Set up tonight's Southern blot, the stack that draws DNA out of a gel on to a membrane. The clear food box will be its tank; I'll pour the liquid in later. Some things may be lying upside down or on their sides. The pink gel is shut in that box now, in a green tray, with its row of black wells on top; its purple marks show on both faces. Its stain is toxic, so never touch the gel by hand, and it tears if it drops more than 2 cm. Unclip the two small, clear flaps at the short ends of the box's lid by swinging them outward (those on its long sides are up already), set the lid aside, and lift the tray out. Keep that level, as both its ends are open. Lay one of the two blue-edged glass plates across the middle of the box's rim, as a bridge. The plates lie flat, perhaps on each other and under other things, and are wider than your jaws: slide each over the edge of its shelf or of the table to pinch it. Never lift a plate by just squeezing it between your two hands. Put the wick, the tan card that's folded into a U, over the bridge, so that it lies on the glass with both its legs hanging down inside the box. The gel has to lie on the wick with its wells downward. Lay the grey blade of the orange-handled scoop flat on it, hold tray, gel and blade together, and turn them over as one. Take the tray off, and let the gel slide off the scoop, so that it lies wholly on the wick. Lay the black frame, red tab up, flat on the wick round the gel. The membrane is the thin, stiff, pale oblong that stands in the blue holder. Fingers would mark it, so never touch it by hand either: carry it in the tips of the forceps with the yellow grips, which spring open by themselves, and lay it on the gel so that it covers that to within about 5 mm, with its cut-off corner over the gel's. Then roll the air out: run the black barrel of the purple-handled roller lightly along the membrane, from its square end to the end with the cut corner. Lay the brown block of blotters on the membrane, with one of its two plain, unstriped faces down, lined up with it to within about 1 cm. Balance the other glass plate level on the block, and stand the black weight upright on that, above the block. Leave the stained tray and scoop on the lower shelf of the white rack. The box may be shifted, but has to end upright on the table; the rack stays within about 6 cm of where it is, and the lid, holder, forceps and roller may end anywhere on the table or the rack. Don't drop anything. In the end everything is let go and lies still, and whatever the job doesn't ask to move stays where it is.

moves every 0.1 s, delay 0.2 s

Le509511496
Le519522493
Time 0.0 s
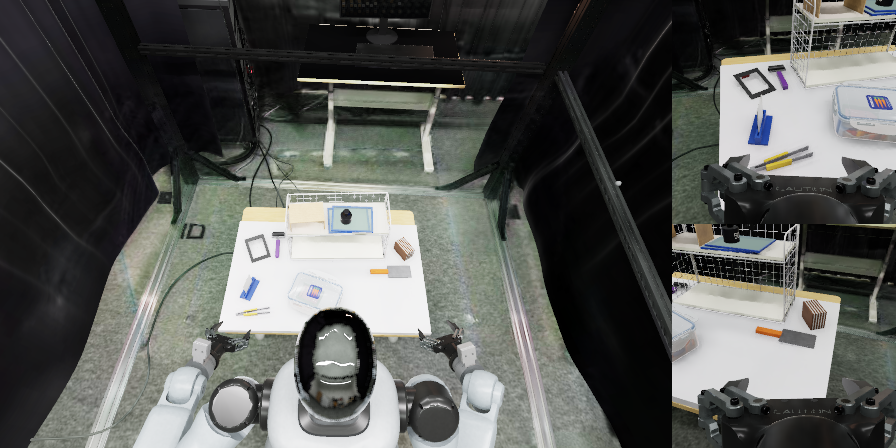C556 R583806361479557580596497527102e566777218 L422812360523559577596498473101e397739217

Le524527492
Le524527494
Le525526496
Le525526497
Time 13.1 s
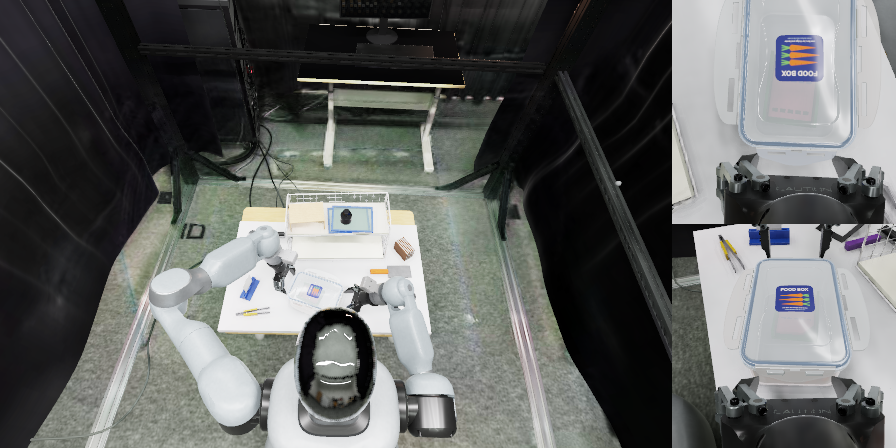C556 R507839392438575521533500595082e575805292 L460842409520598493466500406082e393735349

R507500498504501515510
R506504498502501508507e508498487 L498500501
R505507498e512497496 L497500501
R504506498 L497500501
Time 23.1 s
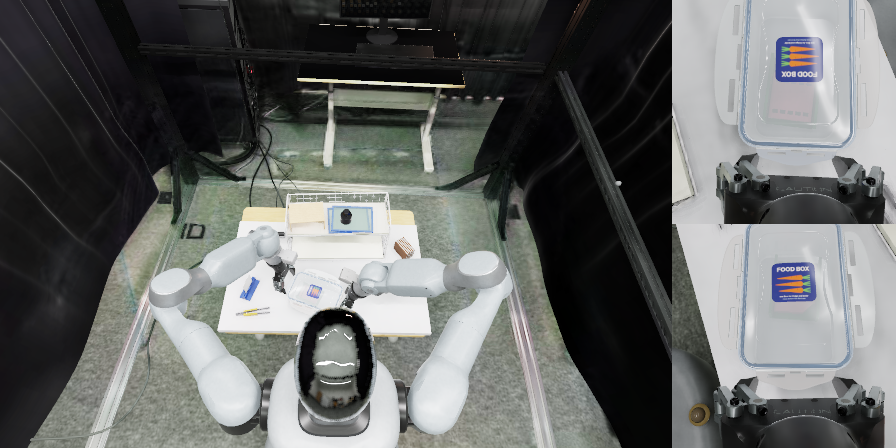C556 R508841391468594511535501594082e601714356 L460842408521597492466499406082e392734348

R495453504505499511490e519467482 L500454503498499490490
R496447505505500512490 L501448504498499489490
R497448503505500512490 L503449502497500489490
R501452504505500511490 L506454503498499490490
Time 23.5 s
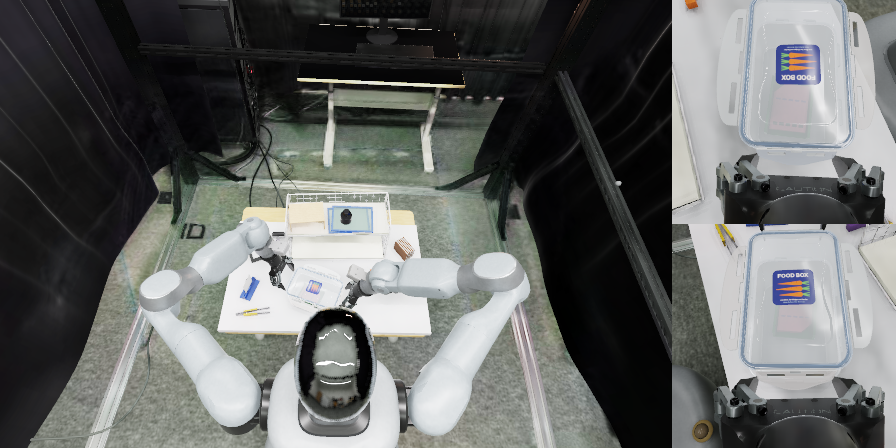C556 R507827390456589515534501594082e607707350 L461828407533593486466499406082e389732345

R505456504504500510490e525486471 L509459503498499491490
R518472502503499505490e521487473 L520474500499498494490
R530486502502498501490 L530486499500497496490
R525495500 L524494498
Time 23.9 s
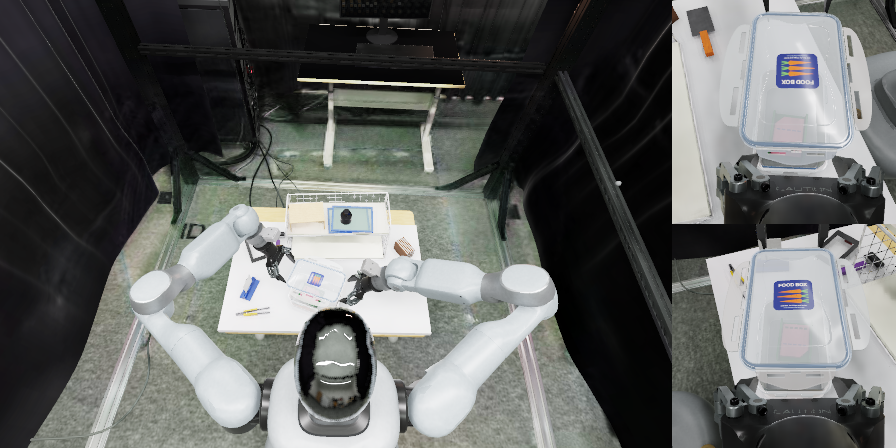C556 R510811390445581519534501594082e618702338 L465812406545587482466498406082e386729343

R525497501500499499490 L524497498
R531497501500498499490 L530497498501498499490
R528499501 L528497498
R527499500501499499490 L527496497501498499490
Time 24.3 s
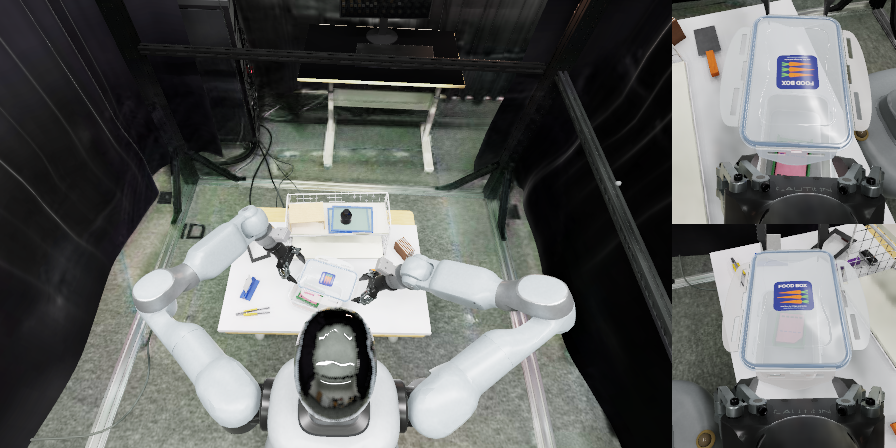C556 R521809390445582517531501595082e623700330 L476810404548586483469498405082e388729345

R533498500500498499490 L532496497500498498490
R528498500 L528497498
R527497501501498500490 L527497499501498499490
R533498500501498499490 L532497497501497499490
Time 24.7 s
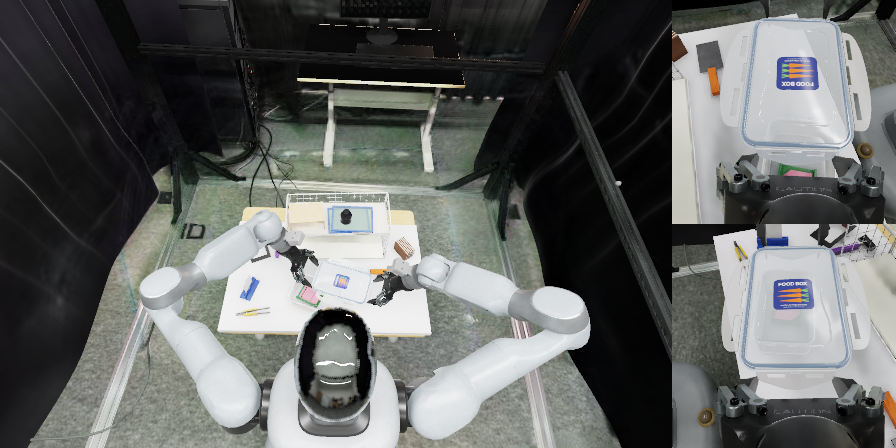C556 R533809388446583515529501596082e628700322 L488810402550585483471498404082e391731348

R528499500 L528496497
R527498500500499499490 L527496498501498499490
R532497501500498499490 L532496498500498498490
R527498501 L528497499
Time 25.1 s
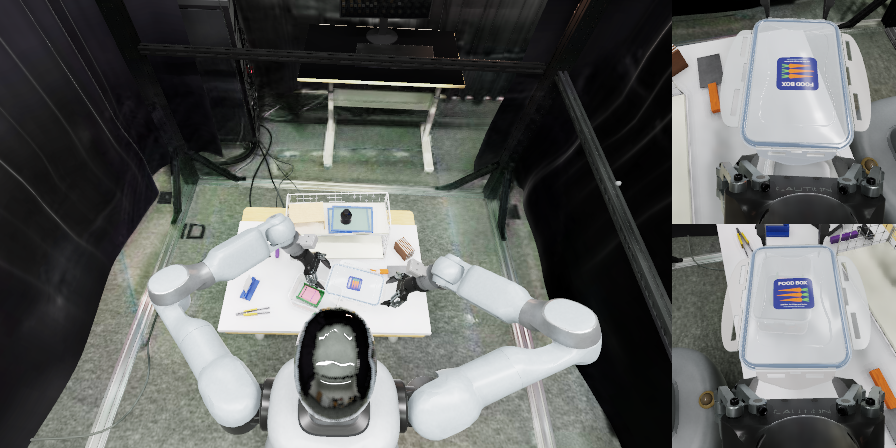C556 R545809387447584514526501596082e632701314 L499811399551585485474498404082e395732351

R527498501501499500490 L527496499501498498490
R532497500501498499490 L532496497501497498490
R528498500 L528496498
R527498501500498500490 L527496499501498499490
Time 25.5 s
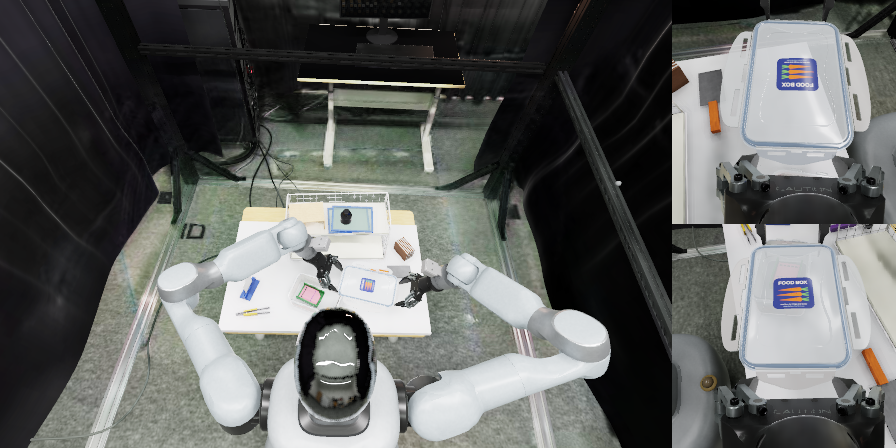C556 R557809386448585512524501597082e635703308 L511811397553583486476498403082e399735354

R532498501500498500490 L532496498500498498490
R528499500 L528496498e514496510
R528499500501499499490 L528497499501498499490e515495511
R532498501501498499490 L532499498501497499490
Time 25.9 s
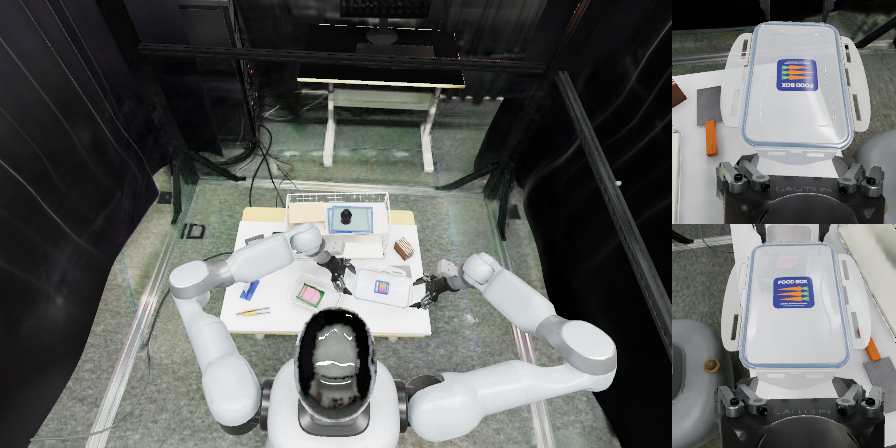C556 R569809385449585510521501598082e637705302 L523810394555583486479498402082e405737357

R525499500 L526499498
R519508501500499500490 L519506500
R519516501 L520514501501499499490e513501507
R513528499 L514526500e511503505
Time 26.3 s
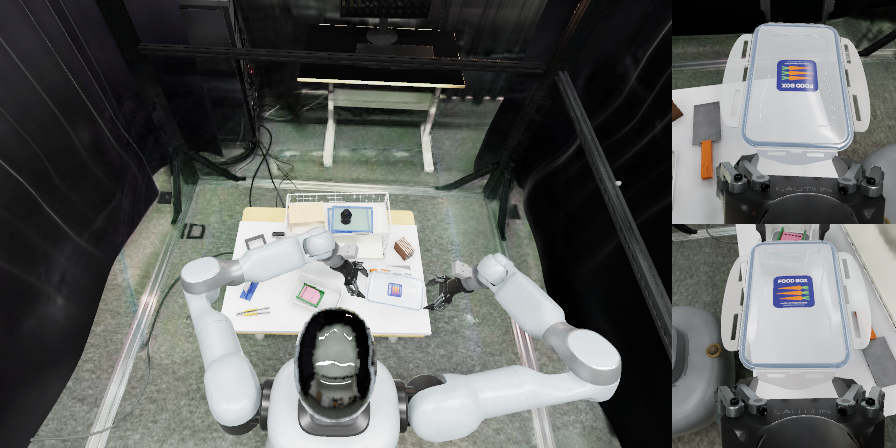C556 R580810384449586509519500598082e638707299 L533811392556582488481499402082e411738361

R504534500 L505531502
R500526500 L501525501
R500527499 L501525501
R499531502 L501529504e506506501
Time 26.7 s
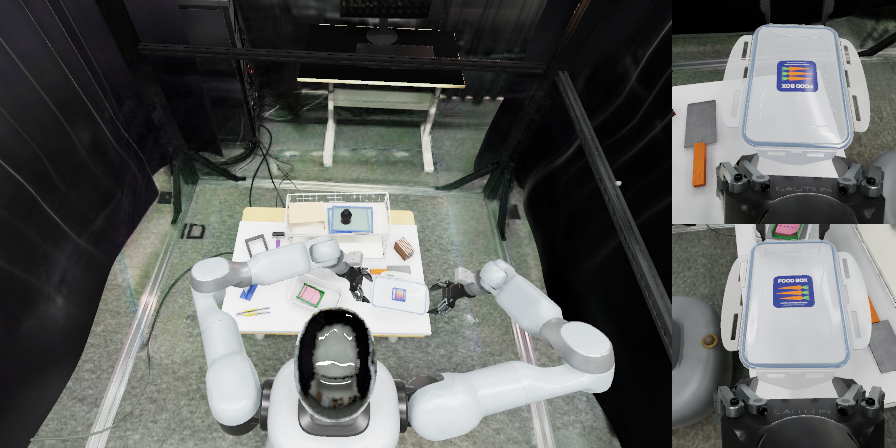C556 R584820383450586509518501598082e637707303 L537822391556582488482499402082e415741362

R499527500 L500527502e506503502
R499527501 L500526503
R499528502 L500527504
R499526500 L500527502
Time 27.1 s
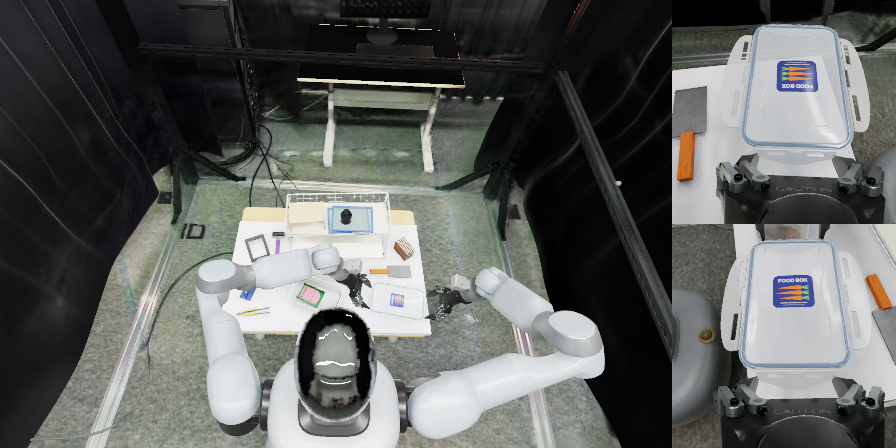C556 R584832383450586509518501598082e635708311 L537833391557582488482498402082e418744362

R499521502 L500521503
R499517502 L500517504
R499514502 L500514504
R499511503 L500511504
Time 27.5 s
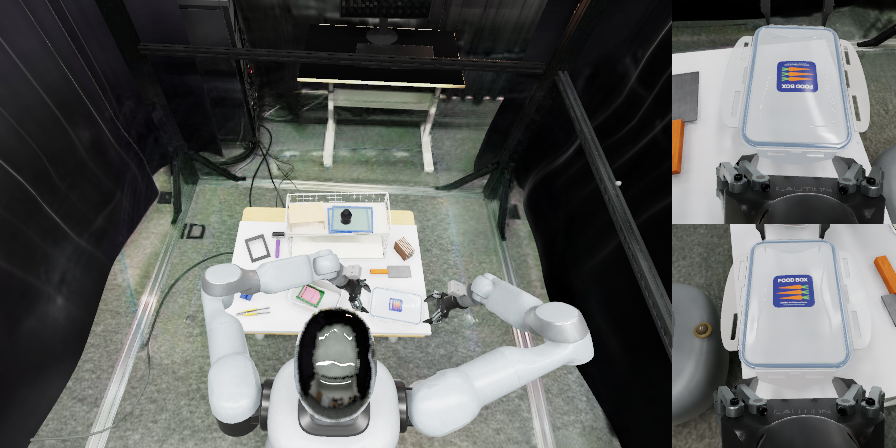C556 R585841383450586508518501598082e633710317 L538842391557582488482498402082e420748362

R498508503 L499508504
R498506502 L499507504
R498503503 L500504504
R498503503 L500504504
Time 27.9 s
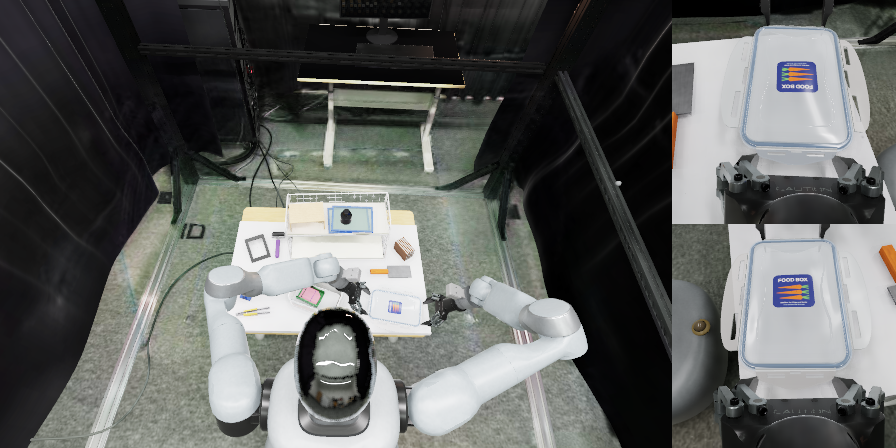C556 R585847383450586508518501598082e631713321 L538848391557582488482498402082e421751361

R498503503 L499504505
R498504502 L499505504
R498504503 L499505504
R498502503 L500503504
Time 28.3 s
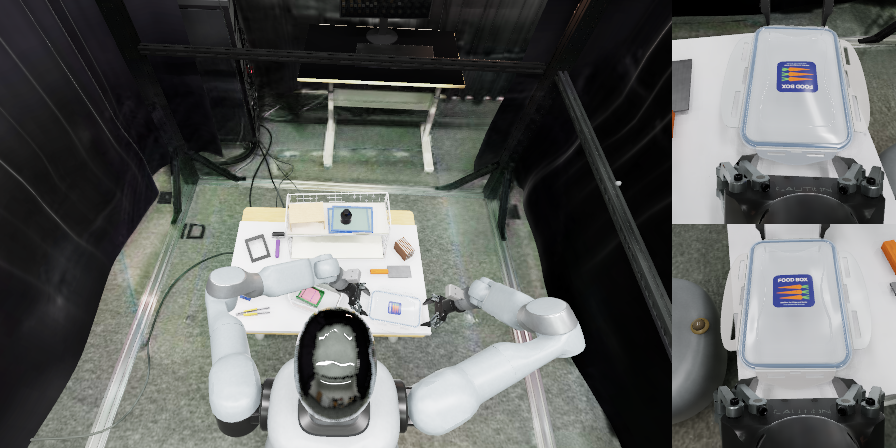C556 R585849383450586508518501598082e631714322 L538850391557581488482498402082e422752361

R498501502 L499502504
R498501501 L499502503
R498500501500500499517 L499502503501500500517
R498500501500500499517 L499502503501500500517
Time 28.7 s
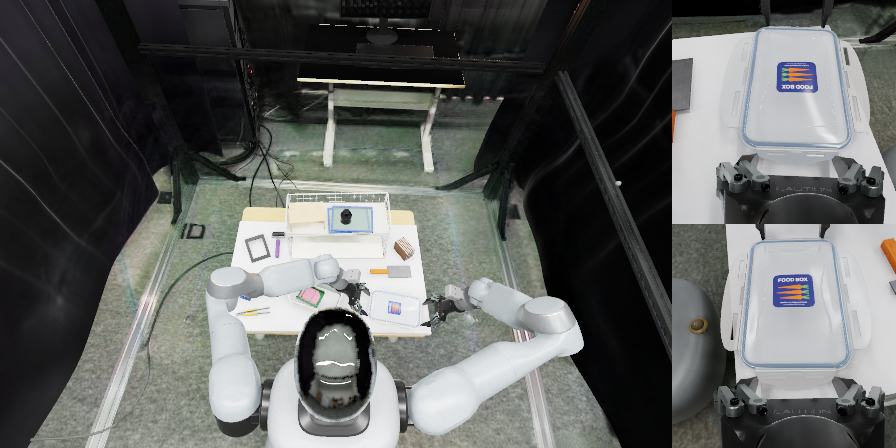C556 R585850383450586509518501598082e630714323 L538850391557581488482498402082e422752361

R498499500500499500514 L498501504501499500514e501496502
L497499507e500494502
L498499504
L499500502
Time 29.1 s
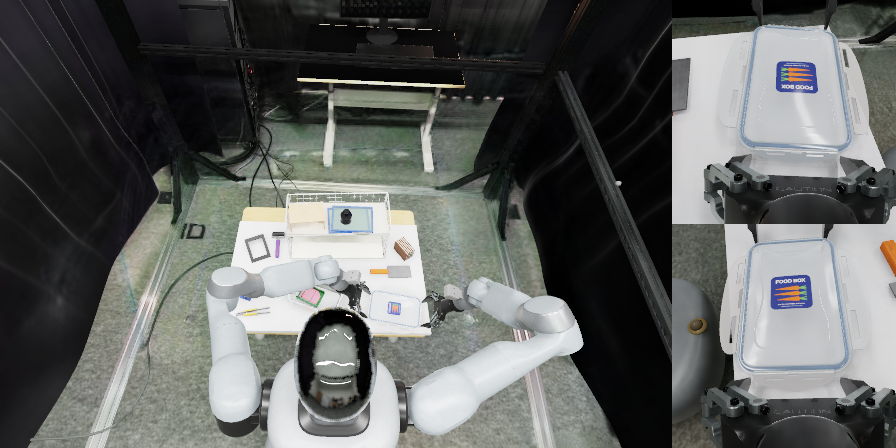C556 R584850384450586509518500598098e630714323 L538851391557581488482499402098e422752361

L499500502
hold
hold
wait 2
R504484499 L495484501
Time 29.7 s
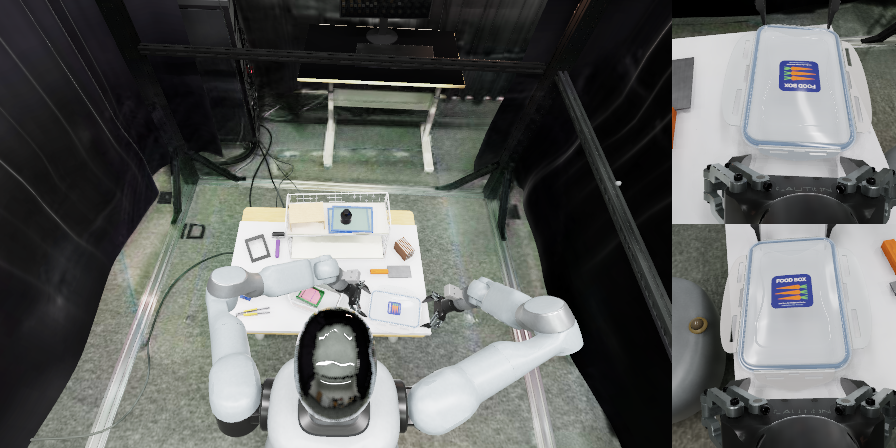C556 R584850384450586508518501598098e630714322 L538851392557581489482499402098e422751361

R508468498 L490468500500501501500
R496464503502504502500 L483461502
R482468506502507503500 L479463501501503501500
R470476506502508504500 L471473503501503503500
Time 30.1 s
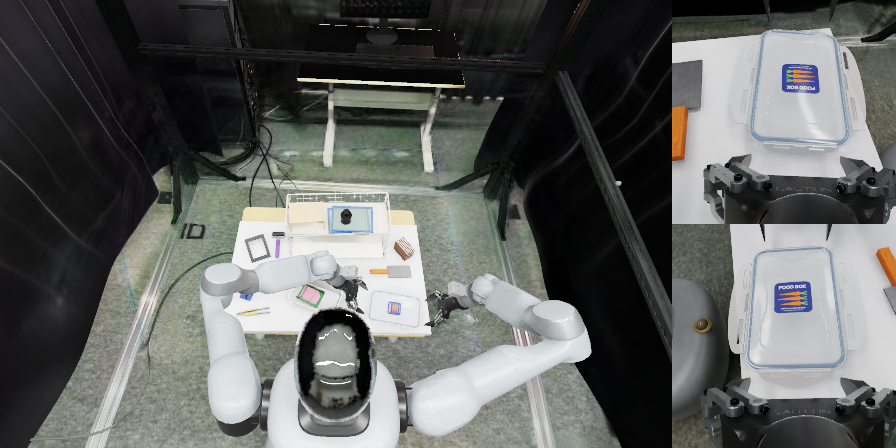C556 R586842383450586509518501598098e632711318 L534844393556582489482499402098e418747361

R466481508503508504500 L472479504501503503500
R464484507502508505500 L470485503500503503500
R464483508502508505500 L469488503501503504494
R465484508502508504500 L468491504501504505494
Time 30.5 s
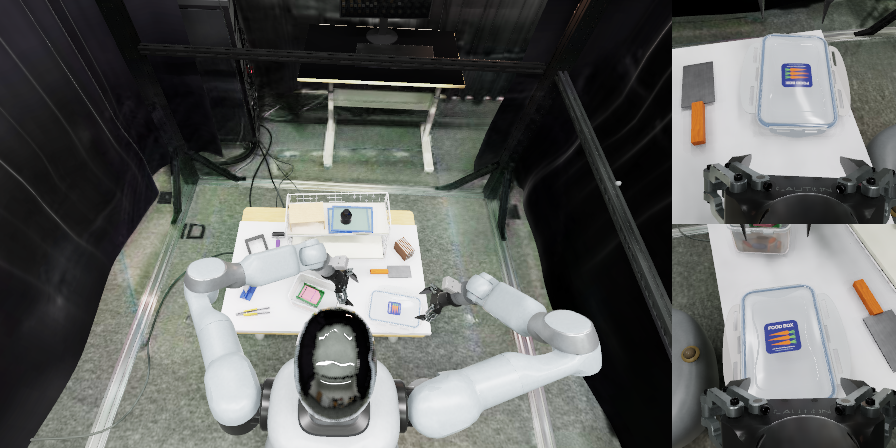C556 R576833387448584517530499595098e635709311 L523833395553584488479500402098e411738360

R465484507502508504500 L469492502501504505495
R465484507501508504500 L467497504502504506494
R465484507501508504500 L466501503502505507495
R465484507502508504500 L466503501501506507500
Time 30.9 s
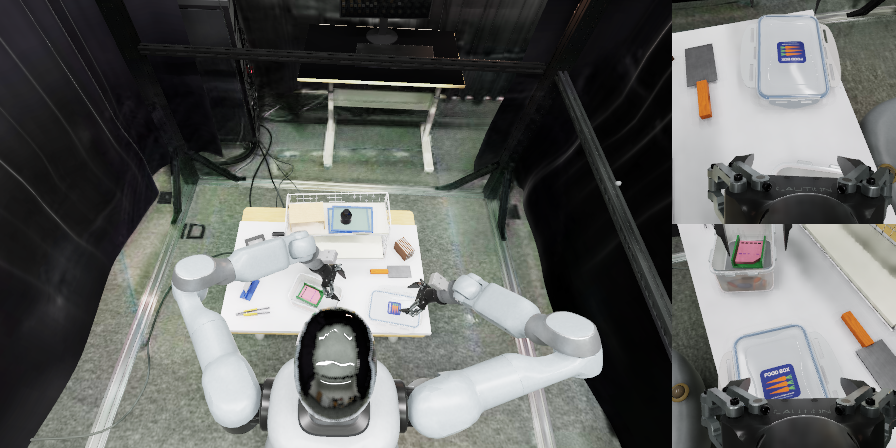C556 R564828390447581525540498592098e635709310 L511829398548587488475500403093e406732359

R465485505502508504500 L465504503502506507494e492497494
R466486504501508504500 L464506504502505507495e491499494
R468487504501507504500 L469504503501505506500
R479492502501504503500 L480502502501503504500
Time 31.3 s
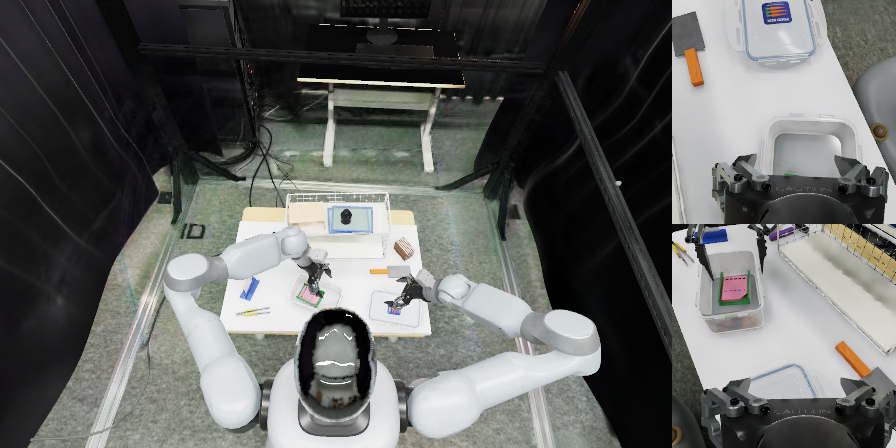C556 R550821395447577535553498585098e634709312 L495830400537592487466501406086e402727357

R483494501500503502500 L483503502501502504494
R484494503500504502500 L482504500501503504494
R483493502501503502500 L484502501501503504495
R487496501500503501500 L486502501500502503500
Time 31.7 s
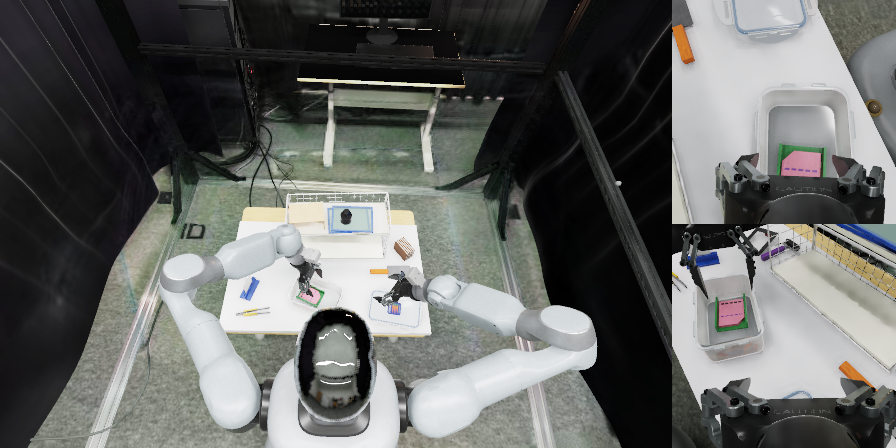C556 R541817398447575540559499581098e633708315 L486832402530594488462500408082e400726356

R489496501500503501500 L490502500500502502500e498503498
R491497501 L490502500501502502500
R493498500500502501500 L494501500
R494498501 L496500499500501501500
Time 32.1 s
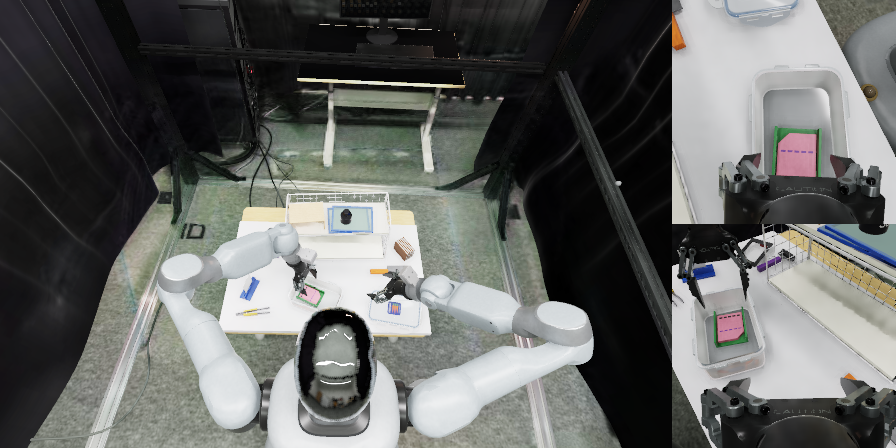C556 R536815399448574543562499578098e632708317 L481833403526596488459500409079e400725355

R493498500 L495501499500502502500
R494498500500502501500 L493501500
R495499500 L494501500
R496500499 L496500500
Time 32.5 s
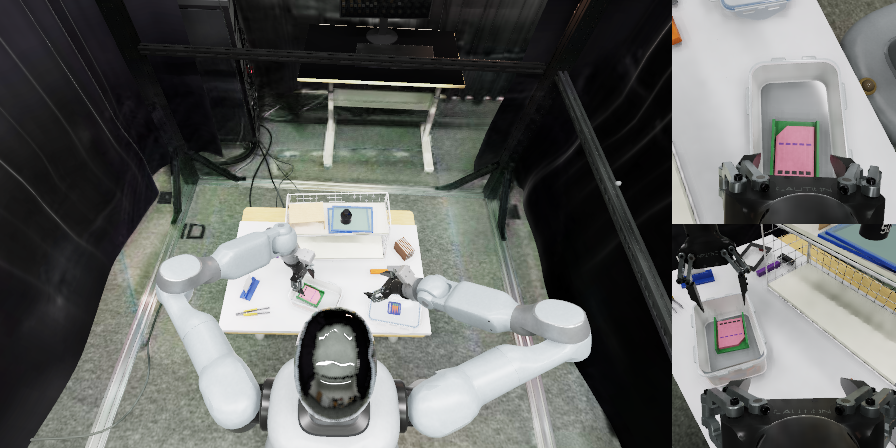C556 R534814400448573544564499577098e632708318 L478833403525596488458500409079e399725355

hold
hold
hold
hold
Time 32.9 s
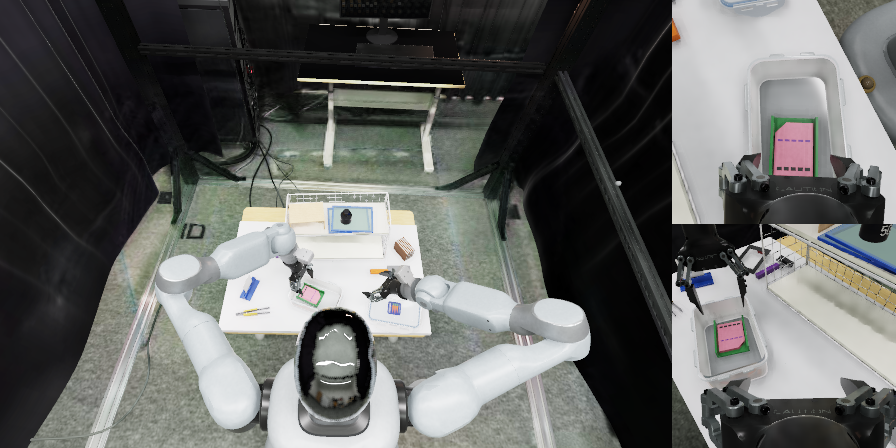C556 R533813400448573545565500576098e631708319 L477833403524596488457500409079e398725354

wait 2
L502513498505500499500
L504524497509500498500
L504521490505501498500
L505515494
L504515500
L503516500
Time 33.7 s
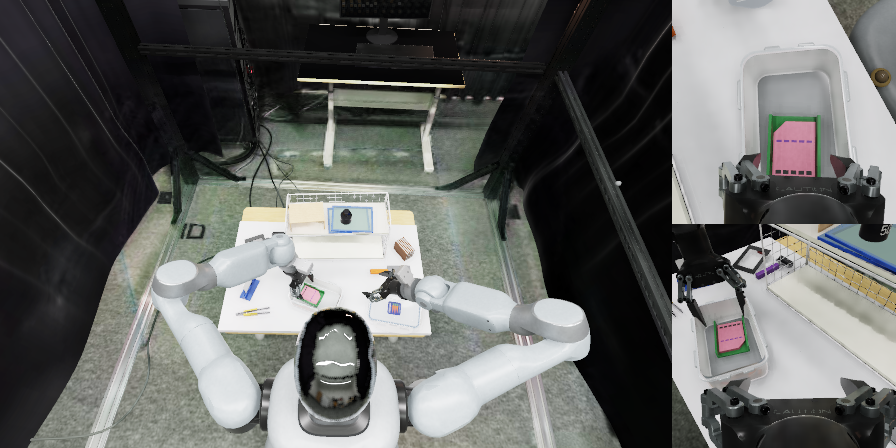C556 R533813400448573545565500576098e631708319 L478839402526596496457507410079e396728352

L502513501
L503510501
L502510500e501510500
L502508501e501510499
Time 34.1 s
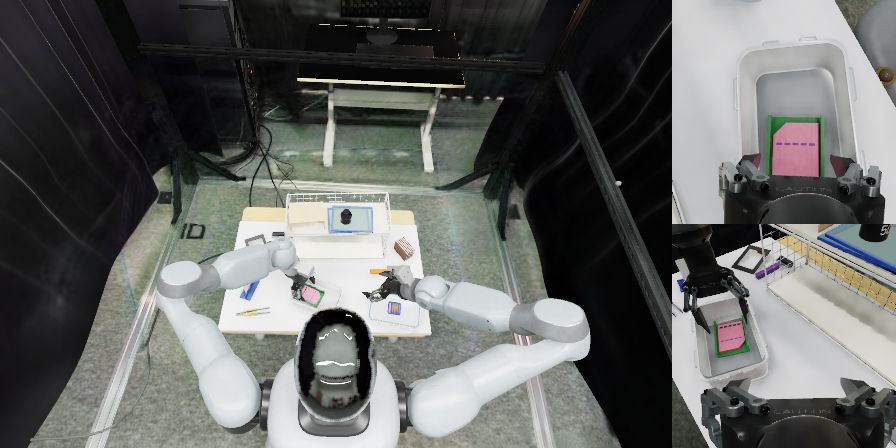C556 R533813400448573545565500576098e631708319 L479845402527596496457508410079e397731353

L503506501
L503505502
L503504501
L501503499496500501500
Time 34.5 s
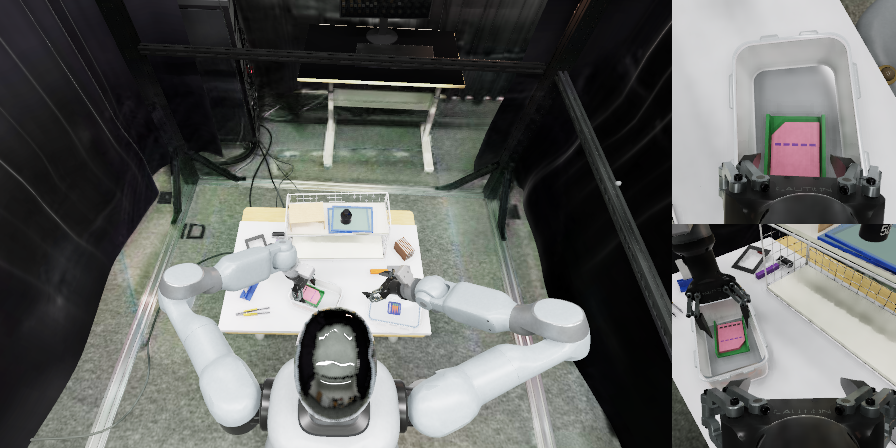C556 R533813400448573545565500576098e631708319 L479848402526596496457508410079e398734353

L500502497491500503500
L501501499494499502478
L500500503499499500478
L500500501500499500483
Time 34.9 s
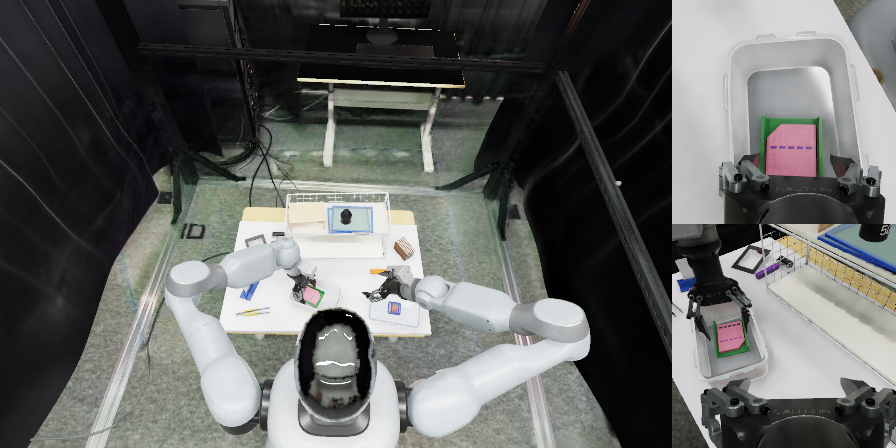C556 R533813400448573545565500576098e631708319 L479849401524596489457500410076e401734355

L500500501500500500489
L501500500500500500489
L501500500500500500489
hold
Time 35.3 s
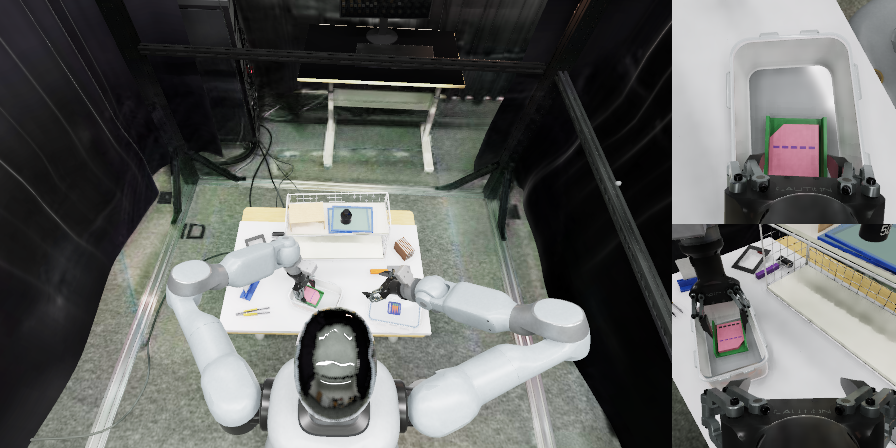C556 R533813400448573545565500576098e631708319 L479849401523597489457500410068e402734356

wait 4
L500487500
L500473500
L501465501
L502465500
L501469498500499499490
L500471496500497499490e488494491
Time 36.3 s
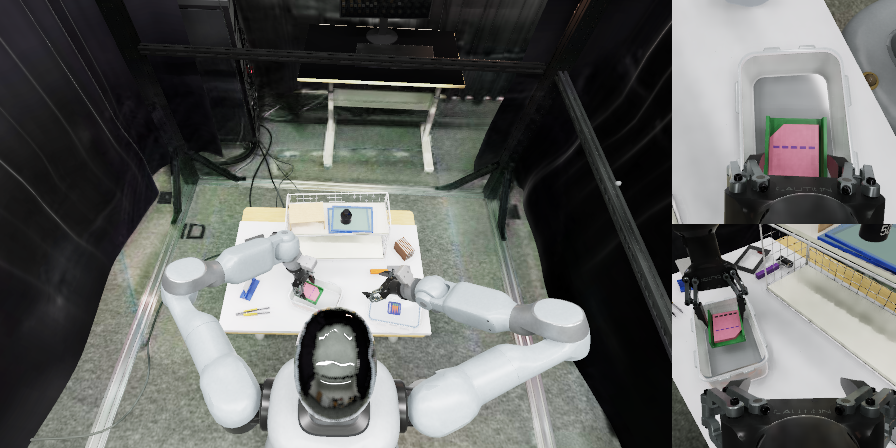C556 R533813400448573545565500576098e631708319 L479839401523597488457499410068e400730355

L498480489500492500490e483499486
L498486484500489499490
L497491479500488499490
L496491480500487500490
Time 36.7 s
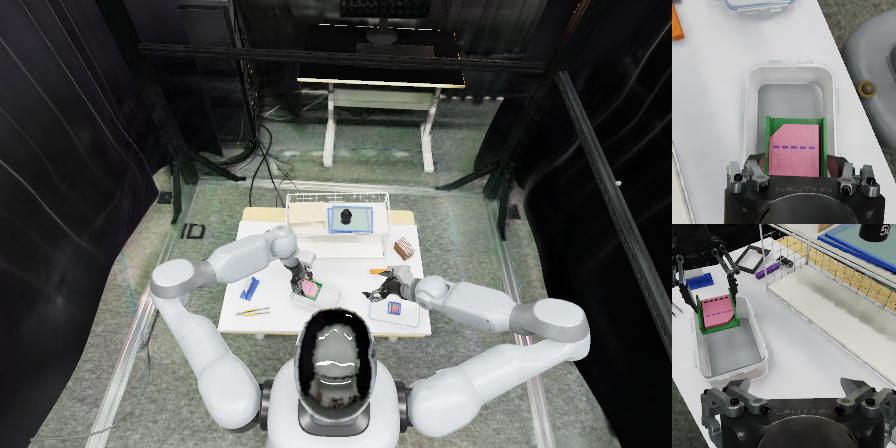C556 R533813400448573545565500576098e631708319 L478830399524597491466499406068e395727351

L498491479500488499490
L498491479500488499490
L497491479500487499490
L498490480500487499490
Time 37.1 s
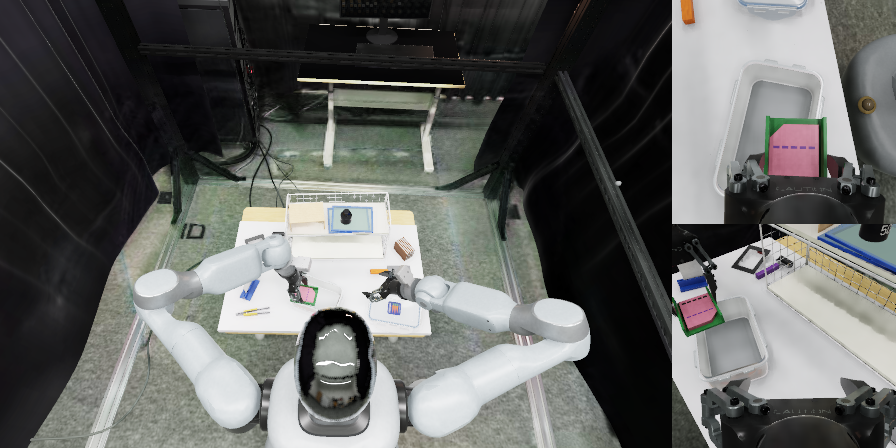C556 R533813400448573545565500576098e631708319 L475826391525597495485499401068e387725344

L495491480500487500490e501437498
L491493479501488502490
L491495475500488502490
L494494476499488501490e502464491
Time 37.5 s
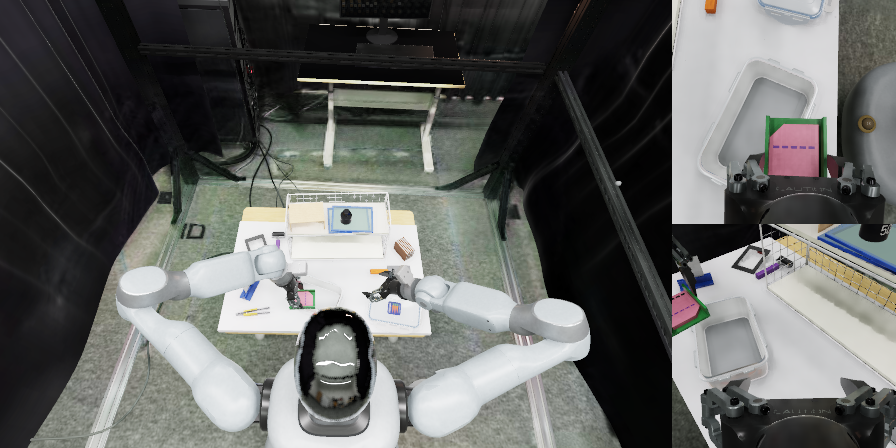C556 R533813400448573545565500576098e631708319 L474822385527596502506500400068e384711340

L494493478499488500490
L495493478500488500490
L494494479500487500490e499480488
L495495480500487500490e499483489
